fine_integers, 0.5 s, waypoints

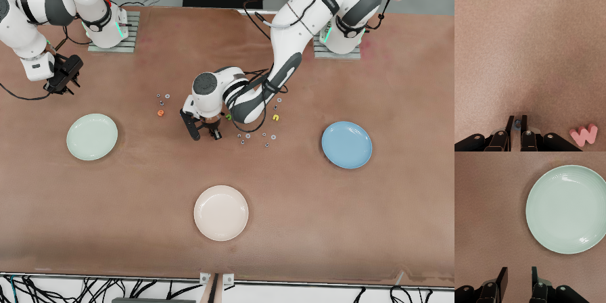R 361 -530 174, 0 1 -100, 88 -47 0, 32. L 459 -34 23, 1 -1 -100, -89 -45 -1, 12. Camera 870 25 1033, -31 0 -95, -2 100 1
36114,-53008,17433,-26916,-16144,-100,3232,45857,-3371,2259,-26783,16414,-215,1217

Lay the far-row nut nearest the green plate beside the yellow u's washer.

36115,-53010,17441,-26918,-16146,-98,3187,41583,2680,6408,-26796,16367,27,0
